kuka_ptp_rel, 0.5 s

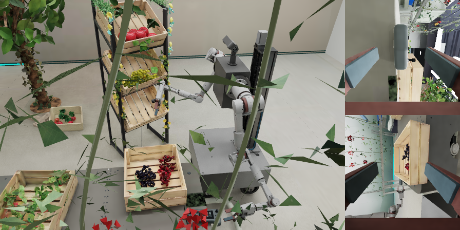R joints 121 -96 -72 -79 57 97 10, 540 -85 279, 25 91 -33, 0 -34 -94, 77. L joints -80 -87 -14 -56 -96 98 29, 166 703 18, 98 18 0, 0 0 100, 77. Camera 582 1624 1419, -8 -82 -56, -99 10 0

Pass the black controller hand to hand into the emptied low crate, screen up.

R: GRIP(77.9)
L: PTP_REL {A1 -1.71, A2 0.16, A3 0.80, A4 -1.38, A5 1.20, A6 -1.60, A7 -0.42}
L: GRIP(78.1)
